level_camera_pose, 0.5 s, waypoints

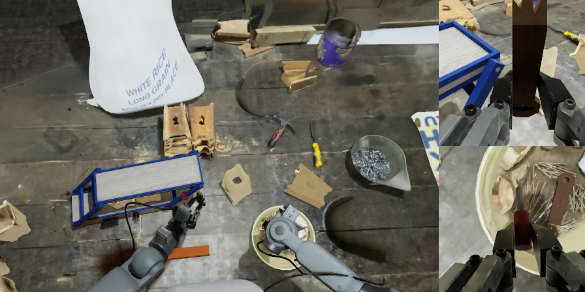R 205 1351 297, 5 97 24, 80 10 -59, 16. L -58 1232 380, 50 34 79, 85 -3 -53, 22. Camera 1494, 1 90 43, 100 -1 0
R551838324505597524580510441016 L486808345550534579585497447022

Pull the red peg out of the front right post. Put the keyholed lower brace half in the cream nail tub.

R526848327496583556599511491001 L486808345550534579585497447005
